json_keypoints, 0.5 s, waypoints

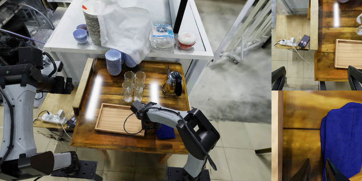R 245 -109 28, 19 -27 -94, 9 -95 29, 26. L 274 332 315, 48 2 -88, 3 -100 0, 98. Camera -90 -8 852, 57 2 -82, 6 -100 2
{"right": {"points": [221.9, -76.2, 141.5, 242.4, -86.9, 21.5, 246.6, -131.0, 35.1]}, "left": {"points": [217.1, 329.9, 420.7, 276.1, 273.2, 314.9, 272.2, 391.3, 315.4]}}

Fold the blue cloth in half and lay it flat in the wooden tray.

{"right": {"points": [224.1, -78.1, 153.5, 248.3, -87.0, 34.1, 251.9, -131.2, 47.1]}}
